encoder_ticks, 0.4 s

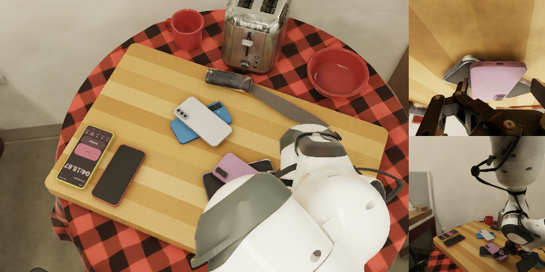R joints -41 51 24 -111 37 145 -135, 560 -53 68, 11 62 -78, -98 20 2, 88. Camera 98 -146 1146, 43 21 -88, 44 -90 0
1586,2628,2321,787,2474,3699,511,88

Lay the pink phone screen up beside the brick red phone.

1588,2640,2323,796,2475,3709,505,88
